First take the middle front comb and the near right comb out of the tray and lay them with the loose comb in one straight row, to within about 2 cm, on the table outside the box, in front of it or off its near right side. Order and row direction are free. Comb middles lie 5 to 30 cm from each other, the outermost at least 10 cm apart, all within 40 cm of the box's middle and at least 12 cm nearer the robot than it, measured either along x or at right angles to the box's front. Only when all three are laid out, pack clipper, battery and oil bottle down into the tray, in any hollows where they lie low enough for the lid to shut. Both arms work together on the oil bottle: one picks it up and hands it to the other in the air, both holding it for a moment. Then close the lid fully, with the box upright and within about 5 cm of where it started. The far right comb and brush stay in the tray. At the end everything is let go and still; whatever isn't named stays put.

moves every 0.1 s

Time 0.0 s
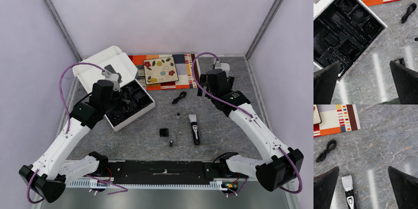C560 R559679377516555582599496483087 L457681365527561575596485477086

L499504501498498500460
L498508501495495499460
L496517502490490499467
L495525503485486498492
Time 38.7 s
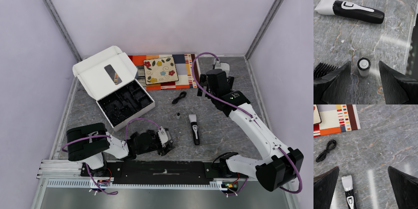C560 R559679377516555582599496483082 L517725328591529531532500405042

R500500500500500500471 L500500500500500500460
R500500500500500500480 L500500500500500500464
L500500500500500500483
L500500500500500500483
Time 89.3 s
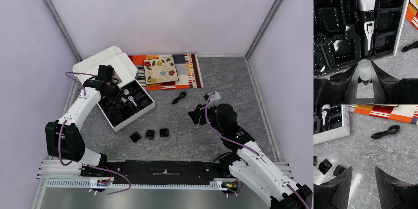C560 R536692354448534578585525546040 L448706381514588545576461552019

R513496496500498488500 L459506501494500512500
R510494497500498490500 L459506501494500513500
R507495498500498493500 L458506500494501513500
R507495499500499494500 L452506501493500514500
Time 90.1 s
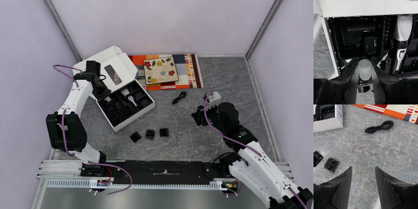C560 R539693353450539577586516548040 L426711384495593536581483555019

R502491501 L479518501491500506500
R502491501 L481514501493499505500
R502492501 L485509500494499505500
R502491501 L489506500496499504500
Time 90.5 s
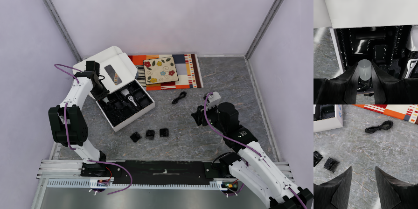C560 R540693353450539577586515548040 L422715385492595530582489556019

R502491501 L492506499496499503500
R502491501 L493508498495499502500
R502491501 L494509499495499502500
R502491501 L494511500494499502500
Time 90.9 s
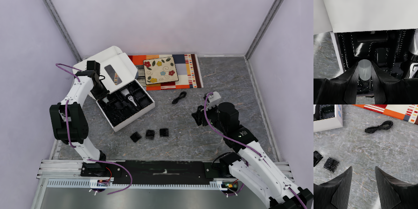C560 R540693352450539577586515548040 L422717385491596528583491556019

R501492501 L494509499495498502500
R501497500 L495505498496498501500
L495502497497498501500
R500503499 L495500497
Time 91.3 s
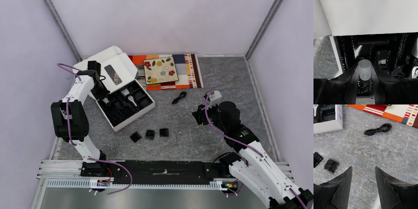C560 R540690353450539578586514549040 L421719386491596526583493556019

L495500497
L496501497
L496501496
L496501497
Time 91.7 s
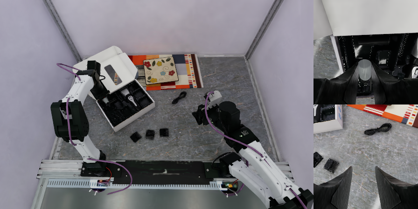C560 R540690353450539578586514549040 L421719386491596525582493556019

L497501497
L497501497
L497501498
L497501498
L497501498
L497501498
L497501498
L497501498
L498501498
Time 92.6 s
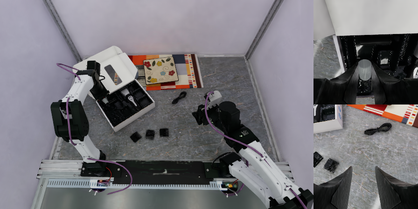C560 R540690353450539578586514549040 L420719385490597524582494557019

hold
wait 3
L501508500498500500500
L502514500495500500500
L502519500494501500500
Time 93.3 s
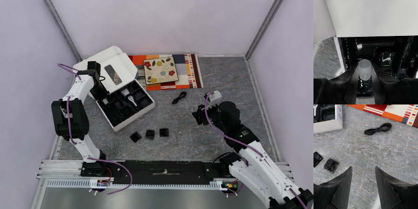C560 R540690353450539578586514549040 L420721385490597521582497557019

L502518500494501500500
L502511500496501500500
L502507500
L502506501498501500500
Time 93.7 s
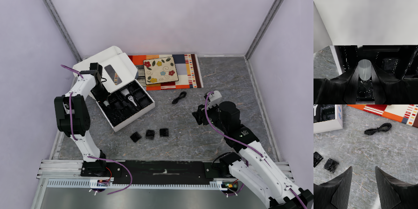C560 R540690353450539578586514549040 L420726384490598516582499557019

L502508500498500499500
L502510500497500499500
L502510500497501499500
L503506500
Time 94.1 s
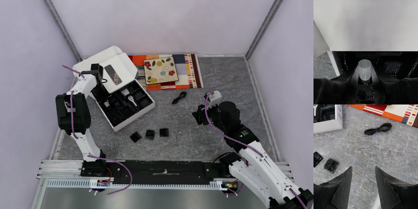C560 R540690353450539578586514549040 L420729384490599512582501557019

L503502501
L503500501
L503499501
L503499501
L503499501
L503499501
L503500501
L503500501
L503500501
L502500501
L502500501
L502500501
L502500501
L502500500
L502500500
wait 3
L501500500500500500515
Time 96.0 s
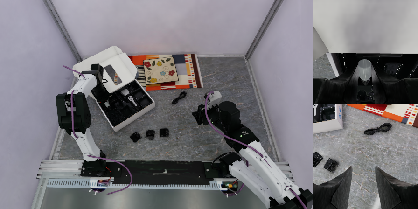C560 R540690353450539578586514549040 L420729384490599512582501557019

L501500500500500500515
L501500500500500500512
hold
hold
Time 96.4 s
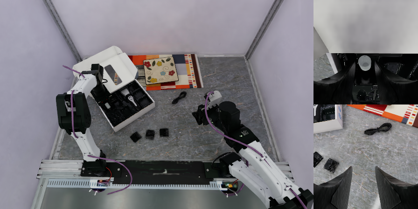C560 R540690353450539578586514549040 L420729384490599512582501557033

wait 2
L500496500501500500500
L500492501503500500500
L500480501507500500500
L500468501511500500500
L500454502516500500500
L500444501519500501500
L490443504519500499500
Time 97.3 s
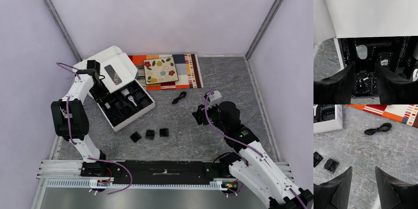C560 R540690353450539578586514549040 L420717386489596526582494557033

L479445506517500498500
L469456510516501496500
L462462514517502496500
L465468514517504496500
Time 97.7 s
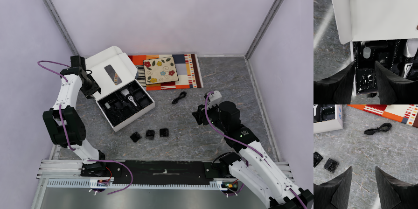C560 R540690353450539578586514549040 L411707388491593537580485558033

L466475518519505496500
L464478524522506496500
L462482526523506497500
L465493528521506498500
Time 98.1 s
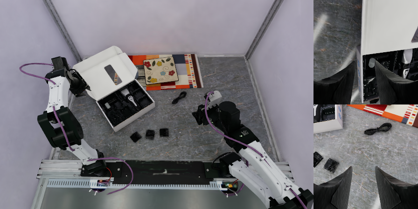C560 R540690353450539578586514549040 L399703392496587549579473555033

L473503528517506499500
L485510524512506499500
L494519521506506498500
L500520518502505498500
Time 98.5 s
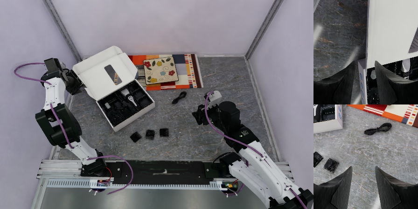C560 R540690353450539577586514549040 L392703398498581558580466550033

L501517516501504498500
L501513515501504499500
L500507515502503499500
L499502516504503500500
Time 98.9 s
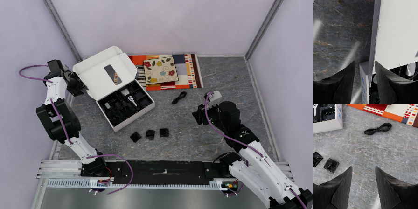C560 R540690353450539577586514549040 L391711400502584554579466551033

L500500516504503500500
L501499514504503500500
L501500514504503500500
L502501514504503500500
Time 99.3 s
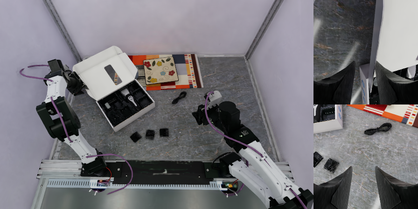C560 R540690353450539577586514549040 L391712402502585553579466551033

L503501513504503500500
L503498513504503500500
L503496512505503501500
L503494512505503501500
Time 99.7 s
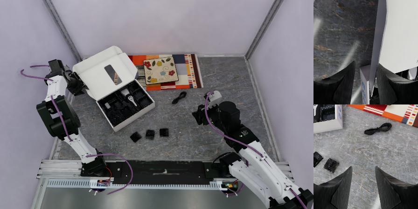C560 R540690353450539577586514549040 L390714402503585553579466551033

L504495510505503501500
L504495510505503501500
L504495510505503501500
L504495510505503501500
L504495510504503501500
L504495510504503500500
L504495508504503500500
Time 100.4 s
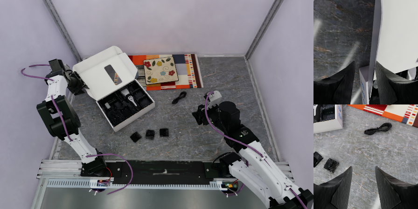C560 R540690353450539577586514549040 L391714403503585553580466550033

L502496507504502500500
L502497506503502500500
L502497506503502500500
L502497506503502500500
L502497506503502500500
L502497506503502500500
L502497506503502501500
L502497506503502501500
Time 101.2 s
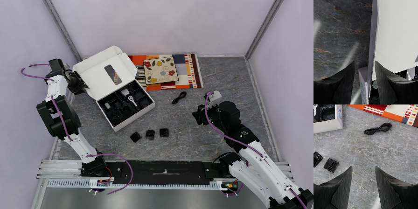C560 R540690353450539577586514549040 L391713404503584554580465549033

L502498505
L502498504
L502498503
L502499503
L502499503
L502499503
L502499503
L501499501501501500494
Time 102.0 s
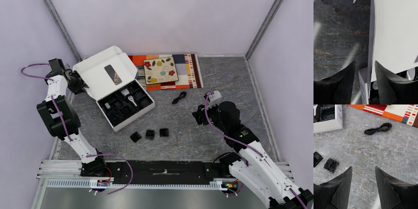C560 R540690353450539577586514549040 L391713404503583555580465548033

L500500500500500500494
L500501499499500500488
L500501499500500500488
L500501499500500500488
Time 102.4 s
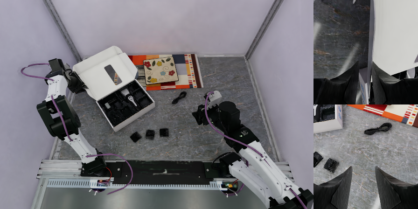C560 R540690353450539577586514549040 L391713405503583556580465548018

L500501499500500500489
L499501499499499500491
L498502498499499501493
L496502496499498502495
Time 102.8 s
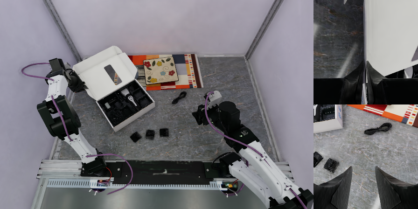C560 R540690353450539577586514549040 L392712405505582557581463546003

L496501496499498503500
L496500495500498503500
L496499494502498504500
L498495492506497507500
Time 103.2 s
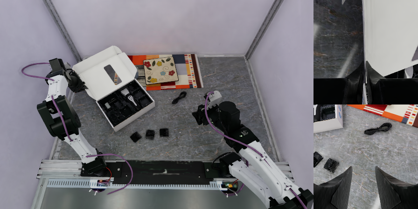C560 R540690353450539577586514549040 L392712405505582557581463546002

L499492491510497510504
L501489489513497512500
L502488489514498513500
L503488488515498513500
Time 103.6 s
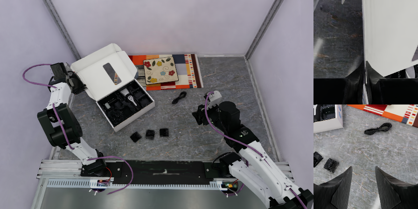C560 R540690353450539577586514549040 L393708404497574567584465542002

L503488488515498513500
L504489488515498513500
L504490488515498513500
L505490488516499513500
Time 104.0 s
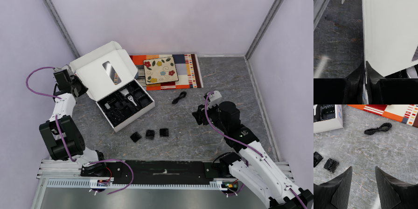C560 R540690353450539577586514549040 L394704401488561578588469537002

L506491488516499513500
L506492487516499513500
L506493487516499513500
L506494486516499513500
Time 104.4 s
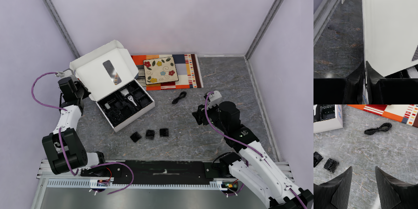C560 R540690353450539577586514549040 L397700398481545587591475532002

L507495486516499512500
L507496486515498512500
L507497486515498512500
L507498485515498512500
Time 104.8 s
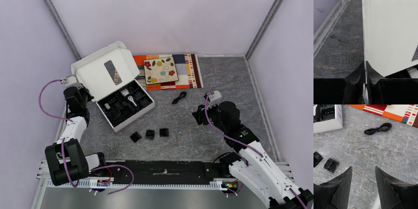C560 R540690353450539577586514549040 L400697394477525594594482528002

L506499486514498511500
L504500488512498508500
L503501490510498507500
L503502490509498507500
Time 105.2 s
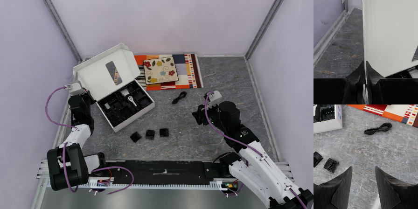C560 R540690353450539577586514549040 L402695391475511596596487526002

L503502489509498507500
L502503490507498505500
L501503491505498504500
L500504493503498503500
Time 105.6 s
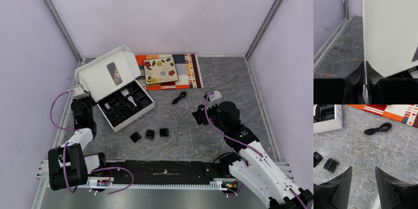C560 R540690353450539577586514549040 L403695389475503597596490525002

L500504494503499502500
L500504494502499502500
L500504495
L500504495
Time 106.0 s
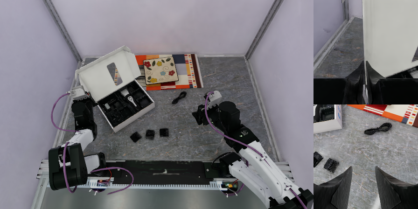C560 R540690353450539577586514549040 L403695389475501597596491525002

L500504496
L500504496
L499504496
L499504496
L499504496
L499504496
L499504496
L499504496
L499504496
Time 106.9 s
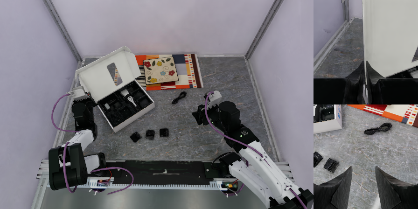C560 R540690353450539577586514549040 L403694388475500597596492525002

L499504497
L499504497
L499504498
L499504498
L499504498
L499504498
L499504498
L499504498
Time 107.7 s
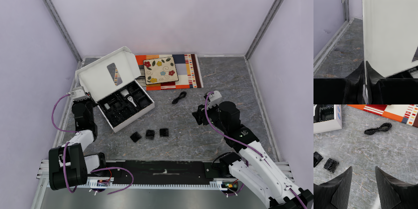C560 R540690353450539577586514549040 L403694388475499597596492525002

L500504498
L500504498
L500504499
L500504499
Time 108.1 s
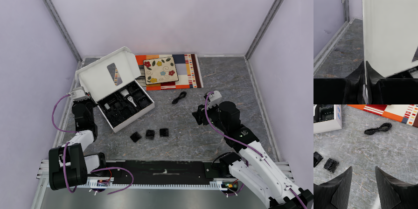C560 R540690353450539577586514549040 L403694388475499597596492525002

L500504499
L500504499
L500504499
L500504499499499499530
L500504499499499499530
L500503499500500500524
hold
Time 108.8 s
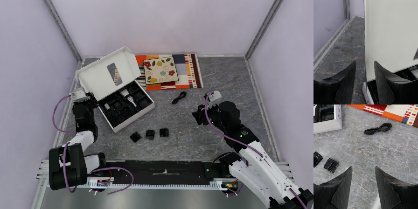C560 R540691353450539577586514549040 L403696387474501597596492526031

L500498502
L500495502
L499493502
L502487493498500500500
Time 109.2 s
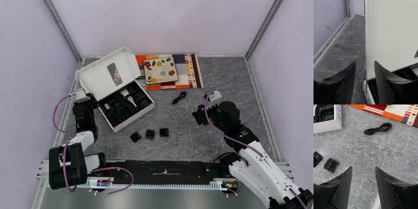C560 R540691353450539577586514549040 L403698387474502597596492526031

L505482483494501500500
L508471476489502499500
L510463476485503499500
L512454490479504499500
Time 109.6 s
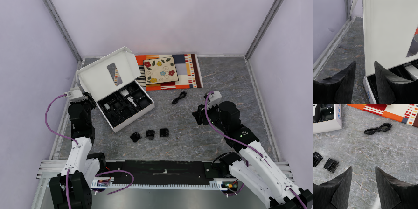C560 R540691353450539577586514549040 L405685381474504597596494526031

L514455501473505498500
L514454508469505498500
L512454509468504498500
L508457512469503498500
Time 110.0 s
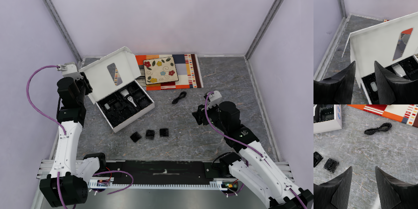C560 R540691353450539577586514549040 L409664387481525595598498521031

L505456514471502498500
L499458523473501497500
L495463530474500497500
L491488530475500496500
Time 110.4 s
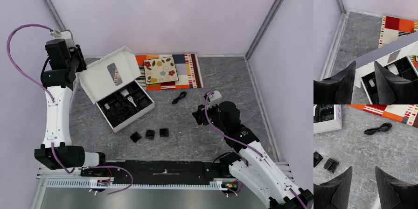C560 R540691353450539577586514549040 L409647401482544588598501520031

L487509526476500496500
L485524521477500495500
L489517511483500496500
L490519509487499496500
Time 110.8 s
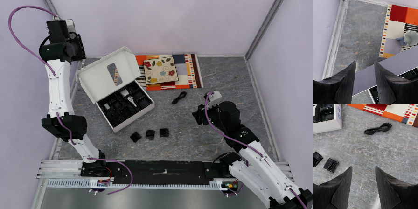C560 R540691353450539577586514549040 L405654411483562577598503520031

L493524506488499496500
L492521509490498496500
L492528510491496496500
L493535507491495495500
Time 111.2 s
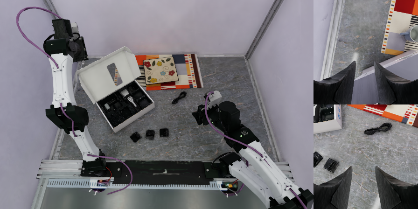C560 R540691353450539577586514549040 L404664415484571568598503520031

L495531501493494496500
L497533500494492496500
L498536502495491496500
L498526503497492497500
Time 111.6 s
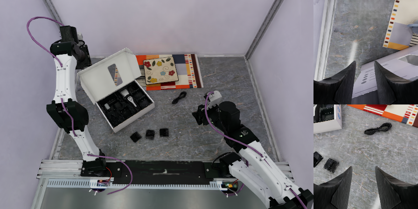C560 R540691353450539577586514549040 L404678413483579559597503524031

L506505491500493498500
L515487482504495499500
L519482476504497499500
L525474467504499499500
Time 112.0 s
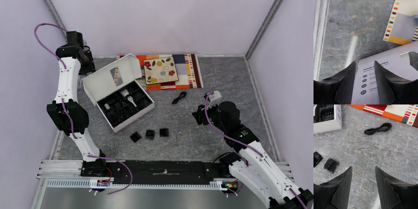C560 R540691353450539577586514549040 L407683409483582554597503526031

L525470465505499498500
L522476464503499498500
L524485461500499498500
L525491459498499498500
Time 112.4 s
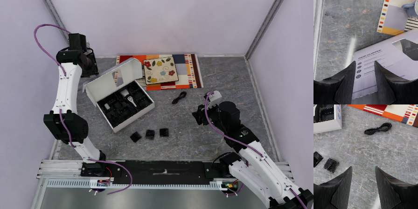C560 R540691353450539577586514549040 L415677400485581557597502523031

L523495461498499498500
L524498459498500498500
L522500459498500498500
L520501462498499498500
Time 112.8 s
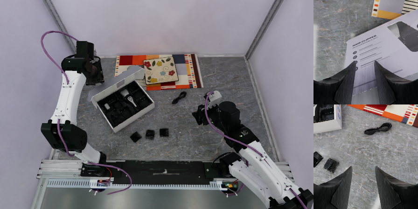C560 R540691353450539577586514549040 L423679389488583554598502519031

L521505464498499498500
L520509464498499498500
L518511467498499498500
L517514470498499498500
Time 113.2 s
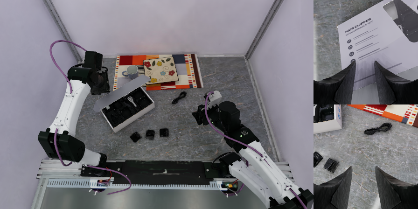C560 R540691353450539577586514549040 L430685378490586550599503515031

L517516473499499498500
L515517476500499498500
L515520480500500498500
L514522484501499497500
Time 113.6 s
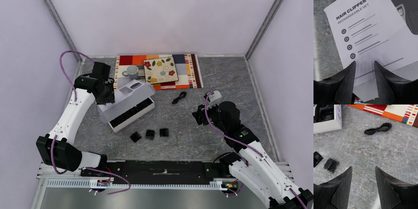C560 R540691353450539577586514549040 L435694369492589545599503511031

L513520488502499498500
L512525489501499498500
L511527492502500497500
L509525495502499497500
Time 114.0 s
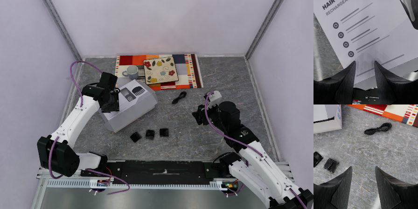C560 R540691353450539577586514549040 L439705363493591541600504508031

L508525498502500497500
L509521502503500497500
L508520503503500496500
L507513504503500496500
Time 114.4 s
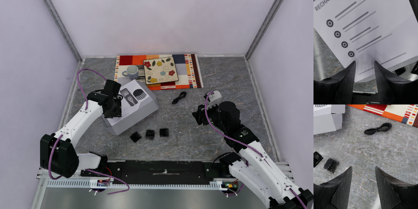C560 R540691353450539577586514549040 L440715361494592539600504506031

L507509506503500496500
L506507506503500496500
L506508505502500497500
L505508503
